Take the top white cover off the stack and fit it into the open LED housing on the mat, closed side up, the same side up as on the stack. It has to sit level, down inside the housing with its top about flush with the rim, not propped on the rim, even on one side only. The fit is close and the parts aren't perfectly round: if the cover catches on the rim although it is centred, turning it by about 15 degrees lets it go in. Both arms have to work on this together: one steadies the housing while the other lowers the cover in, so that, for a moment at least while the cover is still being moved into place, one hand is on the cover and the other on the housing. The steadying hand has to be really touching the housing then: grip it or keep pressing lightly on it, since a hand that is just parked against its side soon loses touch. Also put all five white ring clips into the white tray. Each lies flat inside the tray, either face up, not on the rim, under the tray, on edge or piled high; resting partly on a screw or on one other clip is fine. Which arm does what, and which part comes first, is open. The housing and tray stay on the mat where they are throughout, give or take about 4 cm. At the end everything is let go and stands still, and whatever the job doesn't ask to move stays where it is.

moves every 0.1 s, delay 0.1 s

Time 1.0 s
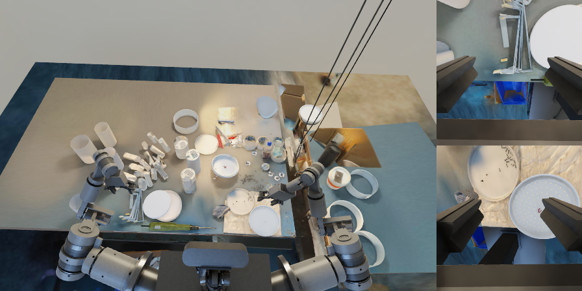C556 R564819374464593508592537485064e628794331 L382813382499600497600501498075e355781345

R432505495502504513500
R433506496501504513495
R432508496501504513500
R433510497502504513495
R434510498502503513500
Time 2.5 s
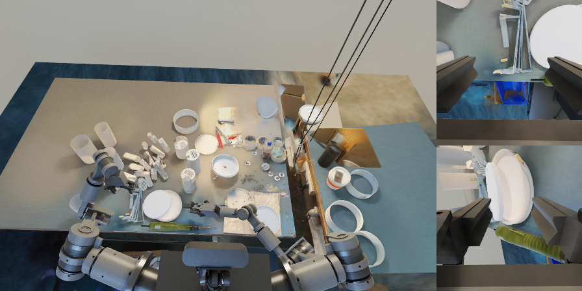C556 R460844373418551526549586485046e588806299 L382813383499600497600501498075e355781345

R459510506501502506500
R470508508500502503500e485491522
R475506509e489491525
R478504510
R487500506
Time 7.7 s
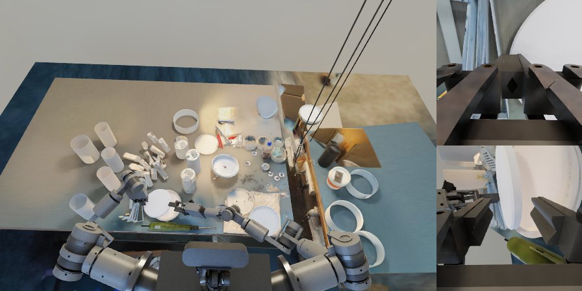C556 R440847377415544528541590485045e582800316 L398858386500600500599500511000e357793328

hold
hold
hold
R493504504
R486506508
R486502506501499500500
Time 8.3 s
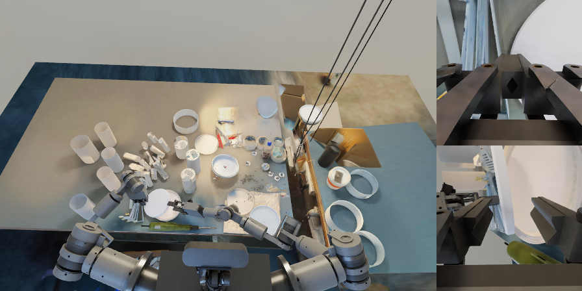C556 R438849380415545529542589485045e580798320 L398858386500600500599500511000e357793327

R488499504
R489499503501500501500
R489499503
R495499500504499502485e500497508 L500489500
R502498498507498504485e509502505 L500479500
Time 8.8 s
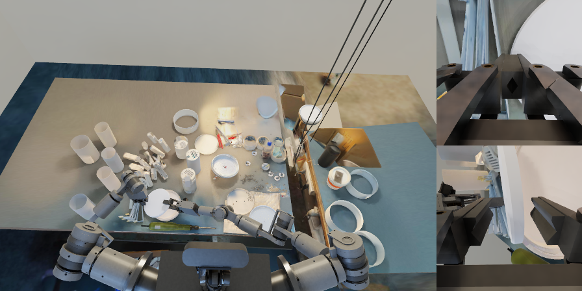C556 R432848381414542529541591489042e575795322 L398858385500600500599500510000e357793328

R505500498506499504478 L500470501
R505502499505500504489 L500465501
R502502499501501502476 L500471501
R500501498497501502484 L500478500
R500499500501499500486 L500489501
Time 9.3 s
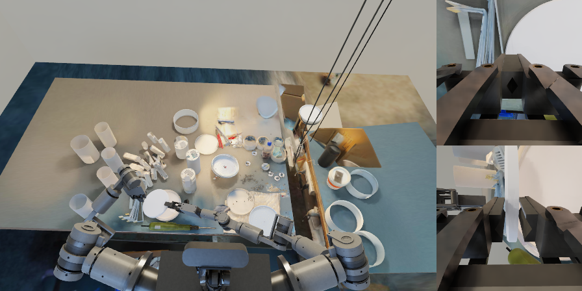C556 R434848381412535532536593500015e576797318 L398842385500600500599500510000e358790333

R501500501500501500486 L500498501
R500501499501500500486
hold
hold
hold
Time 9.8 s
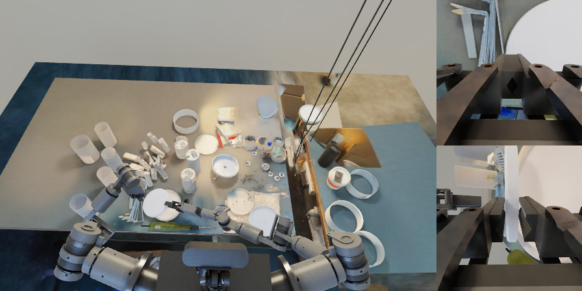C556 R434848381412534532536593500015e577798319 L398841385500600500600500510000e359789336

hold
R503485500497501502490 L501485499
R506470499494502504490 L503470498
R522462495497501504490 L512459496500502500514
R538459491497502504490e537525461 L520454493501505500506
R560472488498503503490e551529450 L533470492504513498506
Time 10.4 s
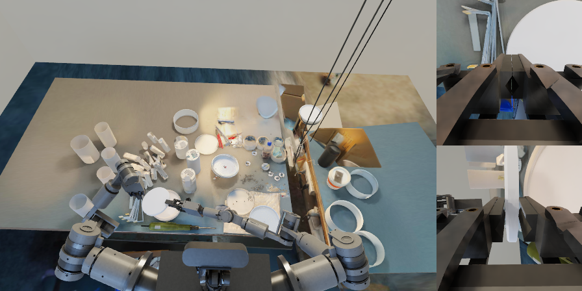C556 R437836377410531530529595490015e587799321 L401828383499600500600501509003e362787341

R573488489501503501490e562524457 L543487490505520498500
R567499484 L546494488504520499505e515497510
R563499481500500501490 L547496489505519498505e514495511
R563497483 L547497489505520498507
R563498485500501501490 L546497489504520499505
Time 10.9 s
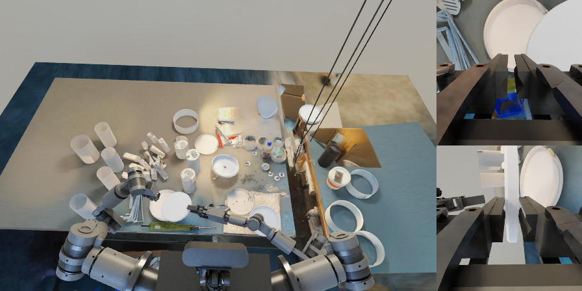C556 R471829367409528532526596490015e617807303 L424821377504600508597498474008e373786348

R563499487 L547498489505519499508
R565500489 L547499490505519498506
R565502491500500500490 L548500491504520498508
R565503493 L548501492505519498505
R566504496499501500490e549477467 L550502492504518498507
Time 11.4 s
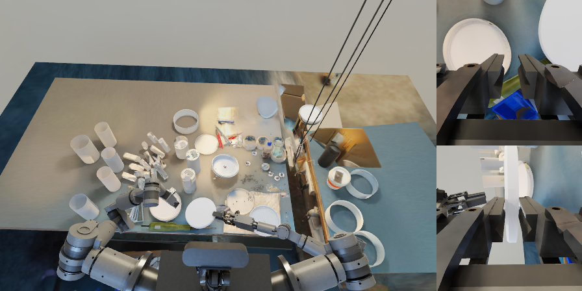C556 R504828359409526532525596491015e651799296 L450821371512598513580499440017e386785351

R566504497e530487435 L553504492503518497505
R565504492497502502490 L557506493503517496507
R565503493 L558508494502517496505e529501498
R565504493 L559509495502517495506e528500497
R564503495 L559511495502516495500
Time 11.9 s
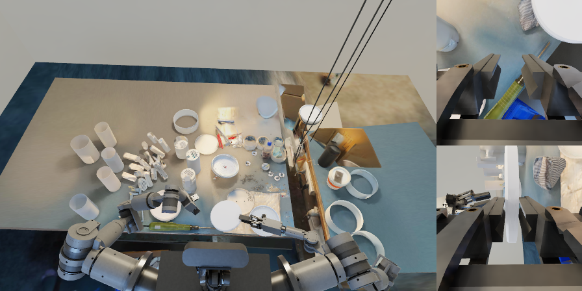C556 R539828355409525533523597491015e668788273 L480824367523597513554498416026e400784352

R564504495 L558512496502516496506
R564504497499501501490e513478474 L559511497502517496505
R564507498e510482479 L558512497502517496506
R564508499 L558512496502516495505
R562508500 L558512496502516495506
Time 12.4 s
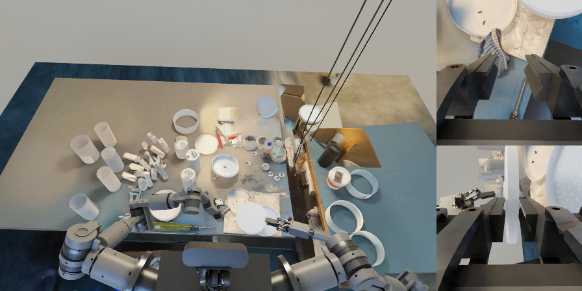C556 R573831353409524533522597490015e677776260 L511831364534594507524498403033e414780352

R561509502 L558512496501516496505e529479508
R546507502e500498498 L548514498501512497500e526479508
R531503502e495503496 L538516500501508498500
R515502500 L531521499500504499500
R504500500 L527522500
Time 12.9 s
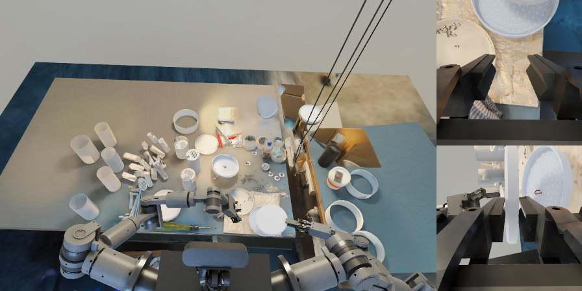C556 R598834353409525533522597490015e679773260 L537840362540592500502499400037e428773353

L521521500e517490499
L518518499e514488501
L510508500
Re496503497 L502501501
Re497503497
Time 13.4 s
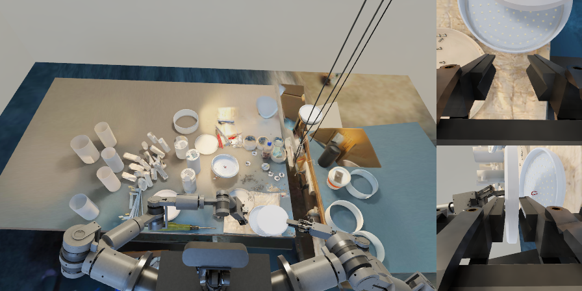C556 R598835353409525534523597490015e679773260 L545849362540591500502499400037e436770351

hold
hold
hold
hold
R496510503501500500490 L507507498
R492519505502500501490 L514514497
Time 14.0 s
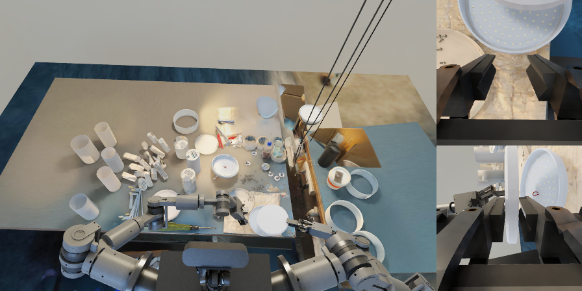C556 R598836353409524534522597491015e677775260 L547850362541591500501499400037e437769350

R490522506501500502490 L512514496501500500500
R490523506501500503490 L508511497e506494501
R494518504 L504510498e502492505
R496512502 L501507501
R498510501 L499504501
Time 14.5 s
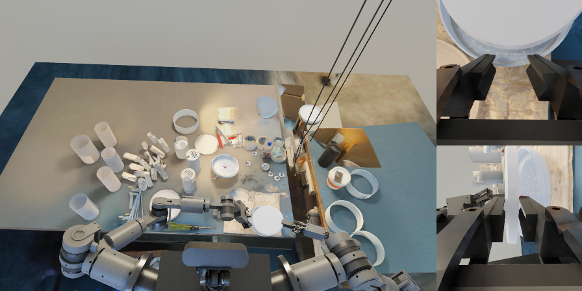C556 R594846355408521534520598492015e670784265 L551855360541591500501500400037e441767349

R499509500 L500501500
R500505500 Le499494505
Le499494506
hold
hold
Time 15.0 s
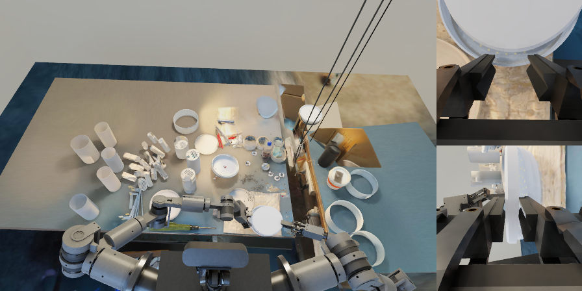C556 R594849356408521534520598492015e669785266 L551856360541591501500500400038e441766350

hold
R500500500500500500518
R500500500500500500518
R500500500500500500516
R500500500500500500505
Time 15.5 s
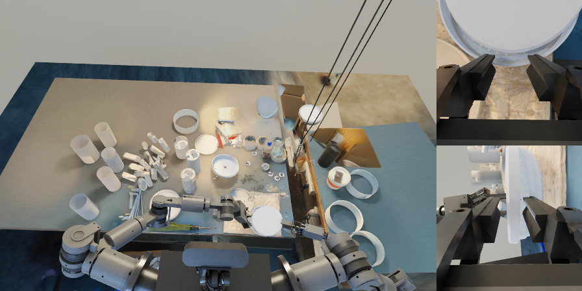C556 R594849356408521534519598492031e669785266 L551856360541591501500500400038e441766350

hold
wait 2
R505499499
R510498497
R511499496
R511499496
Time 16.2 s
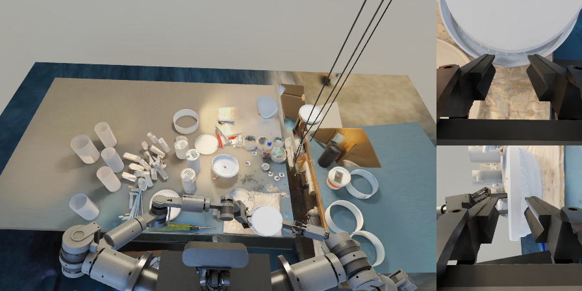C556 R597848354408521534519598492031e670784265 L551856360541591501500500400038e441766350

R505499496500500499485
R500499495500500499485
R498499495499500499474
R498499496499501499486
R495502499500500499495
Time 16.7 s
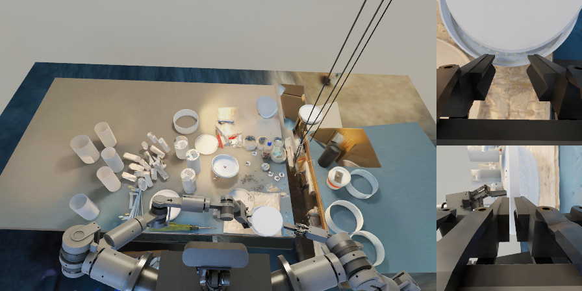C556 R598848352409522534520598492003e671783264 L551856360541591501500500400038e441766350

R491505502
R490505504
R490505503
R490505504
R490505504
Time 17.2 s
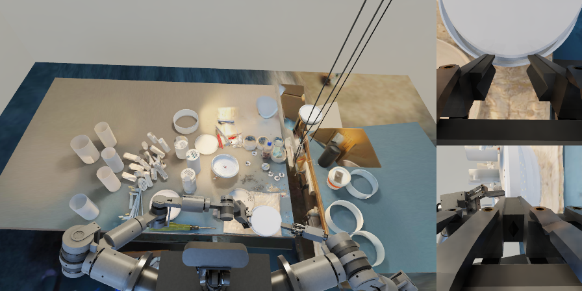C556 R593850353409523534521597492000e670784264 L551856360541591501500500400038e441766350

R499502500e495504498
R508499497e499500496
R506499498
hold
hold
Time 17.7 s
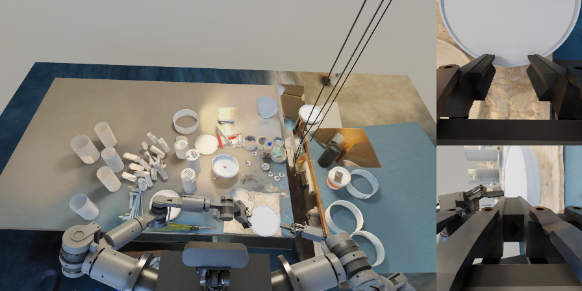C556 R593850354409523534521597492000e669785264 L551856360541591501500500400038e441766350

hold
R505487503 L497488500
R509475507 L495475500
R511478525497502491514 L480466500500496501500
R512484542494503482508 L466462499499493502500
R511491552494503476515 L454470499499491503500e464492525
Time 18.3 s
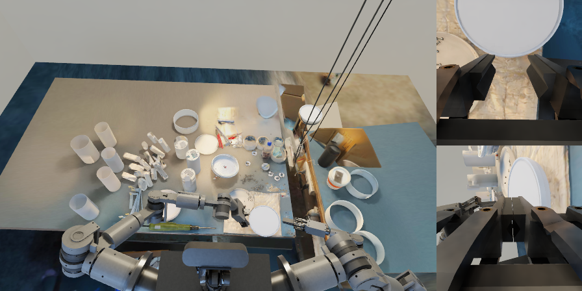C556 R598842363413536535533593484008e677776270 L543843359539592501507499400038e433764357

R510501558492504471508 L446479499499487504500e462495522
R510501560493503470516 L442481499499487505506
R512500563494502469512e508479583 L443481498498488505506
R511499564494502469517e484500587 L444481498498487504506
R510498567493502469512 L444482498499487504500
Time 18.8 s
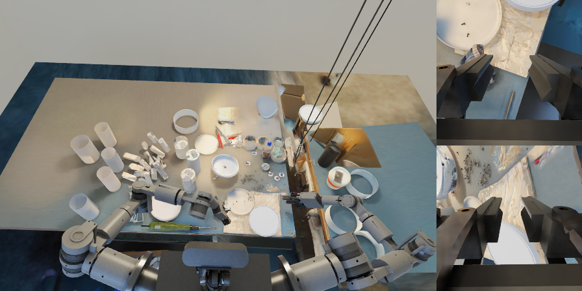C556 R605845394450582528573557463026e685763306 L513831359530595507532497405043e414763366

R509496567493502470517 L443482497499487505500
R505496564492504472512 L443481497498487504500e473508500
R504499562492504472517 L443481497498487504505e473510497
R503502559491503471512 L444482496498487505505
R498518550495502483508 L446482496498488504506
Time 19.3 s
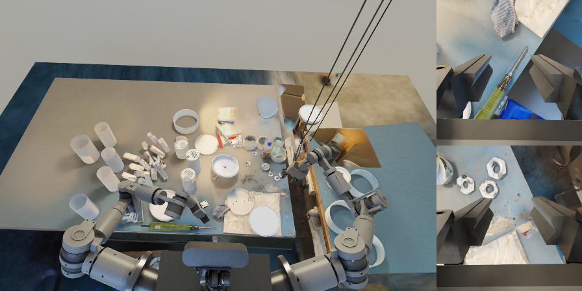C556 R611846424498599514587509452047e659766347 L485822358521597511553498415046e402766366

R491530543500500497500e446505520 L448483497498488504500
R497532523e466511505 L461487498499491503500e495523485
R497525509 L473491499500494502500e523558456
R498513503 L488498495498496501500e519537469
R499503500 L498502495e500501499
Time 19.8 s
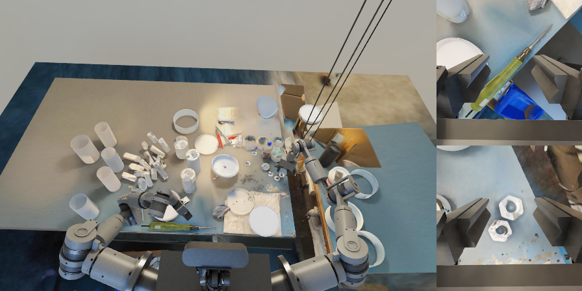C556 R610859439506599511587500451051e635767360 L464814357514598512566500425049e399778358

hold
hold
hold
R498505499
R497511497
R498512498
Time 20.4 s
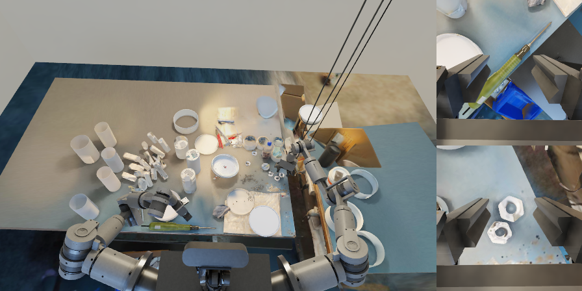C556 R609861438506599512587500452051e634768360 L464814357513598511567499426049e399779357

R500511499
R500506500500500499460
R500502500500500499460e496504498
R500500500500500500460
R499499500500500500470
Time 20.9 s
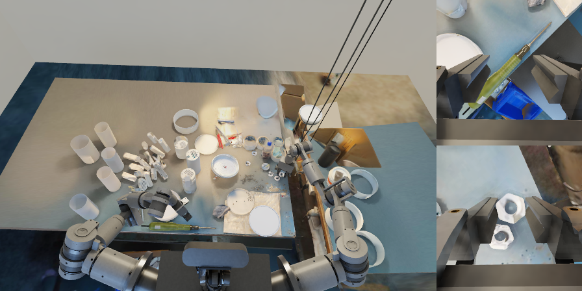C556 R609864439507599512587500451032e632769359 L464814357513598511567499426049e399779357

R500500500500500500470
R500500500500500500470
hold
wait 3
R503488502
R506476505
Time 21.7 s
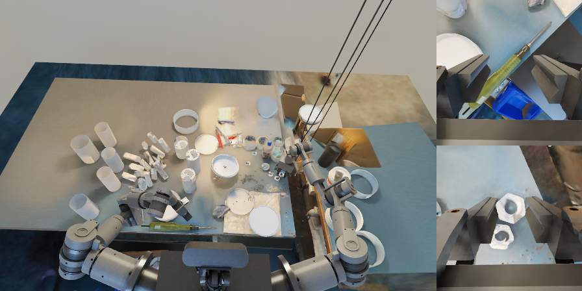C556 R610863438507599511587499451032e632769359 L463814357513598511567499426049e399779357

R484481493500493500490
R459489479500486500490
R450494473500485500490
R450497472500486500490e484518491
R449498472500485500490e479518491
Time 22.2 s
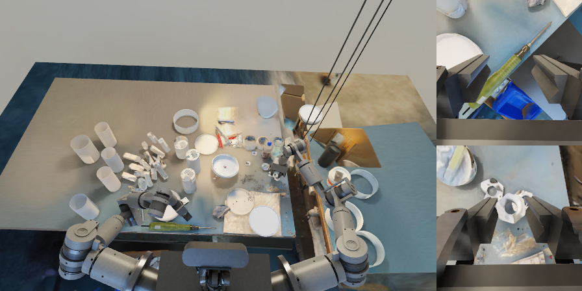C556 R594855431505599513595499468032e632771358 L463814357513598511567499426049e399779357

R448498472500485500490
R447497472500486500490
R448497472500486500490
R448497472500485500490
R448497473500485500490e469510493
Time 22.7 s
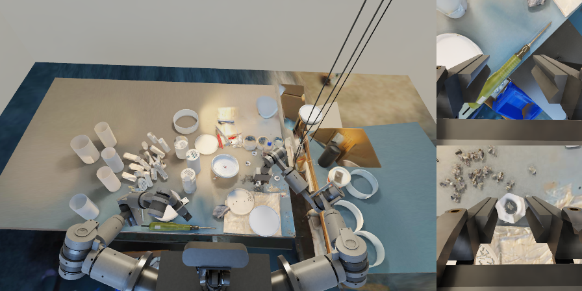C556 R562854415501599513600499498032e618777355 L463814357513598511567499426049e399779357

R448497473500485501490e466510492
R446497472500486501490
R459506479500490500490
R470514485500494500490
R486517493
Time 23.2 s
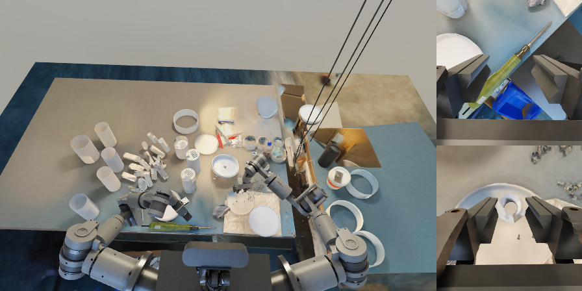C556 R539856404498599514598500519032e605781353 L463814357513598511567499426049e399779357

R495515498e492509490
R500508500e495507492
R499503499
hold
hold
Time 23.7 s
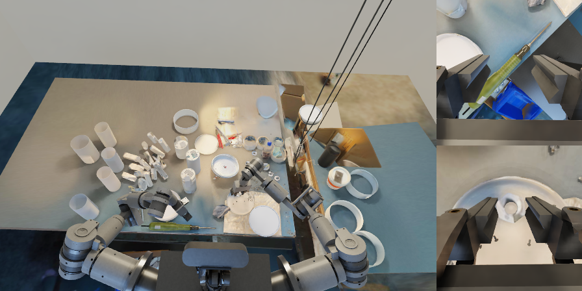C556 R537860403498599513598500520032e602783350 L463814357513598511567499426049e399779357

hold
R500500500500500500514
R500500500500500500513
R500500500500500500512
R500499500500500500505
hold
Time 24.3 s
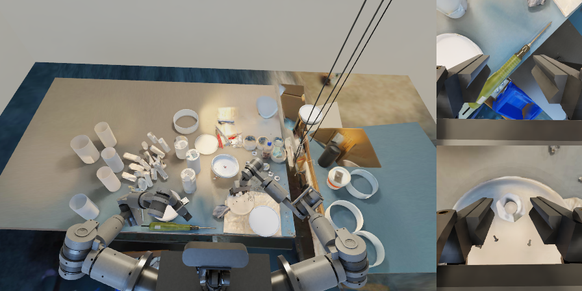C556 R537860403498599513598500520042e602783350 L463814357513598511567499426049e399779357

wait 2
R507489504
R514478507
R533484517500498500506
R549493524500497500506
R556497528500498499509
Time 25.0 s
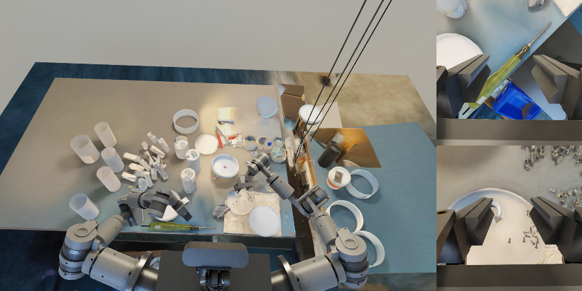C556 R547854408497599513597500523044e609781353 L463814357513598511567499426049e399779357

R556499527500497500506e533498499
R555499527500497500509e532498498
R556500526500498500507
R556499527500498500509
R556498527500498500507
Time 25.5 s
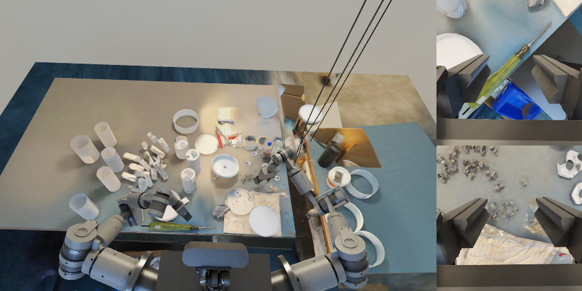C556 R580853423497599513595499530055e628777353 L463814357513598511567499426049e399779357

R553500526500498500509
R551503525500498500506
R531512515
R512520506
R502513502e494507496
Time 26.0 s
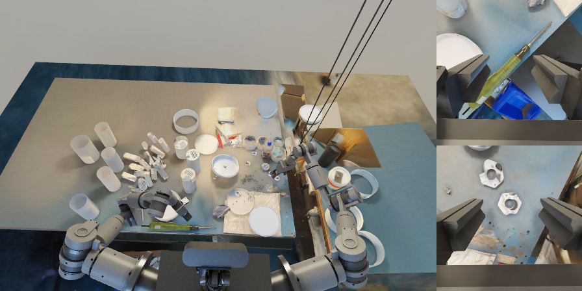C556 R601856432496599512595500533062e637773354 L463814357513598511567499426049e399779357

R500503500e495504498
hold
hold
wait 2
R498506499
R496512498
